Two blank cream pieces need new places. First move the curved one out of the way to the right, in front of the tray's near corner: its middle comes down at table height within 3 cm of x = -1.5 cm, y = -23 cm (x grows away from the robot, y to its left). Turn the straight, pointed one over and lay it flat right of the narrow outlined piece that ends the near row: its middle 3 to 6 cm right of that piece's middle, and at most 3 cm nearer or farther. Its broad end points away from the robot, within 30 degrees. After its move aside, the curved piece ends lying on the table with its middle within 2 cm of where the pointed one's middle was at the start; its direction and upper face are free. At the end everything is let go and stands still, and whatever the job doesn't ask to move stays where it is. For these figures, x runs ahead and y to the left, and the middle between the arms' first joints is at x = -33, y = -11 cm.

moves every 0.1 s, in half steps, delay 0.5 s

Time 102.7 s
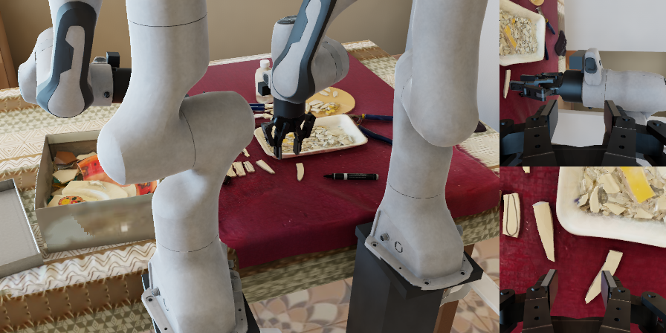C534 R526691547500600502592499539040e572538497 L468642538593517532517402505042e460539460

R516512508502528500500
R516516508502532500500
R516516510502526499500
R514516510502526499500
R510516509503528497500
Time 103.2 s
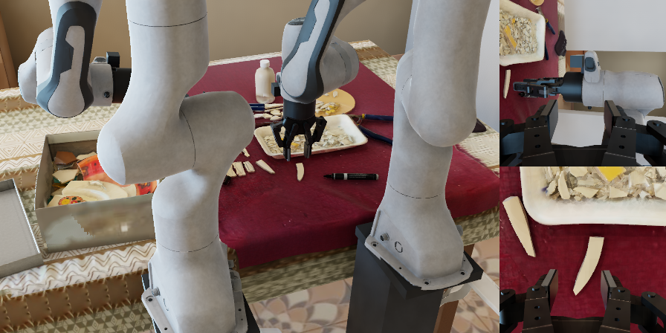C534 R531693546500600499596500527039e574538497 L468642538593517532517402505042e460539460

R506512508503522497500
R503510505503514497500
R501508504503508497500
R500508506503506497500
R500508506503506497500
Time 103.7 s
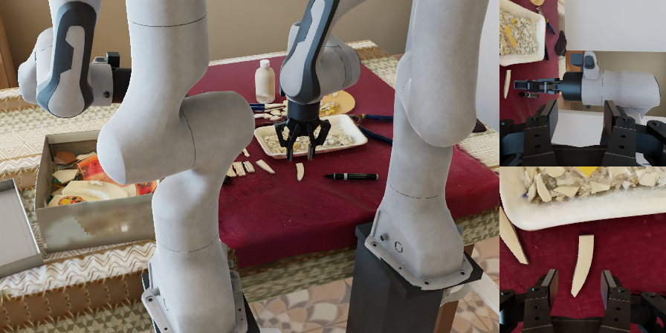C534 R533694547498600499600502510039e573538497 L468642538593517532517402506042e460539460

R500508506503504497500
R500506506
R500504506
R500502506
R499500506
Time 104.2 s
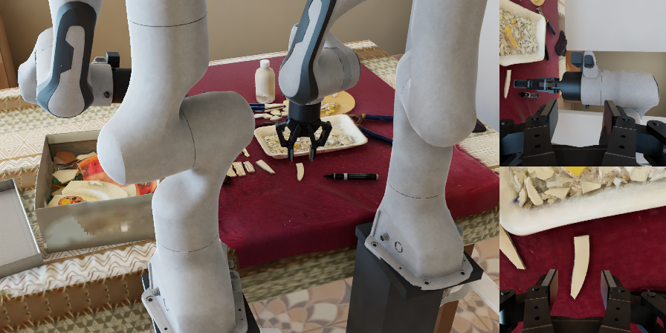C534 R533694547499600499600501505039e572539497 L468642538593518532517402506042e460539460

R499498504
hold
hold
hold
hold
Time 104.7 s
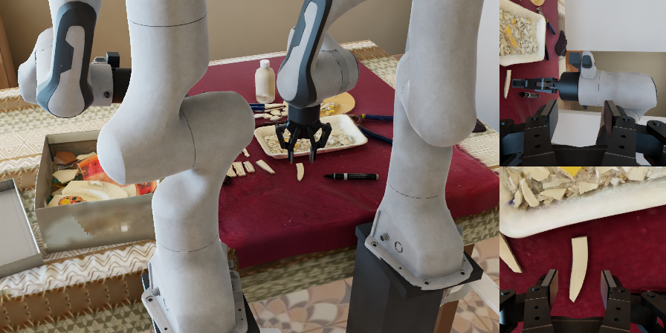C534 R534696547501600500600499504039e569539497 L468642538593518532517402506042e460539460

R501502504
R500506508
R500516510
R501524511
R506524510
R508526510501494496500
R506524510
